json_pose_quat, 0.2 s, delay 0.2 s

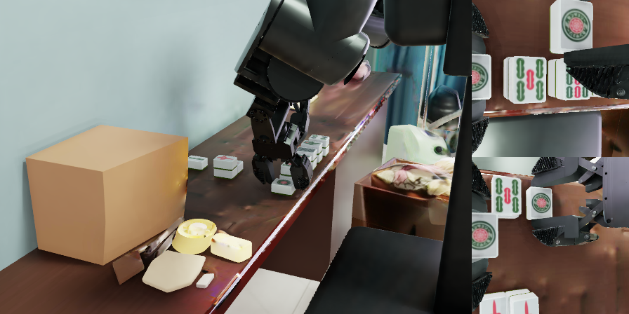R 248 -5 74, 0 48 -88, 100 1 1, 45. L 202 73 18, 1 -48 -88, -100 -1 0, 46. Camera -135 1104 478, 38 -86 -35, -92 -40 0
{"right": {"position": [0.248, -0.005, 0.074], "rotation": [0.174, -0.682, -0.688, -0.177], "gripper": 0.045}, "left": {"position": [0.202, 0.073, 0.018], "rotation": [0.174, 0.687, -0.683, 0.177], "gripper": 0.046}}

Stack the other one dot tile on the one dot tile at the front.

{"right": {"position": [0.217, 0.020, 0.076], "rotation": [0.176, -0.682, -0.688, -0.177], "gripper": 0.033}, "left": {"position": [0.202, 0.085, 0.043], "rotation": [0.177, 0.686, -0.684, 0.174], "gripper": 0.062}}
